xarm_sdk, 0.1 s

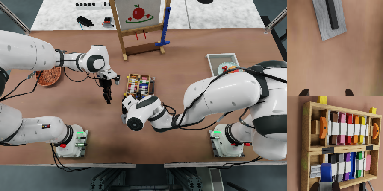R 232 53 128, 62 -2 -78, 78 -1 62, 17. L 216 263 127, -64 -3 -77, -77 -7 64, 45. Camera -58 18 928, 36 1 -93, 0 -100 -1
right.set_servo_cartesian([231.7, 53.4, 127.8, 141.6, 0.5, 89.1])
right.set_gripper_position(159)
left.set_servo_cartesian([216.0, 262.9, 127.2, 140.6, 1.5, -86.0])
left.set_gripper_position(424)

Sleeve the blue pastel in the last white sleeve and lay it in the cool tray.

right.set_servo_cartesian([251.1, 13.0, 129.7, 147.0, -0.3, 89.0])
right.set_gripper_position(1)
left.set_servo_cartesian([208.6, 298.0, 127.9, 146.7, 1.6, -84.6])
left.set_gripper_position(419)
